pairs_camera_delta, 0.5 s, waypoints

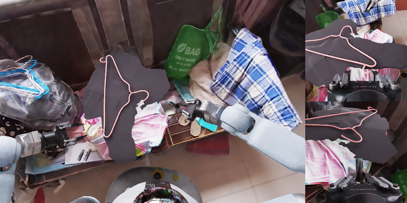R 105 20 1013, -57 -13 81, 43 -89 15, 18. L -277 116 952, 65 -14 75, 38 91 -16, 46. Camera 1319, 0 -30 -95

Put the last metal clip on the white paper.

R: position x=-136 y=+7 z=-24 rotation rx=+3.8 ry=-5.0 rz=-15.9 grip=-13 | L: position x=+113 y=-79 z=+3 rotation rx=+3.4 ry=-2.8 rz=+24.2 grip=+1
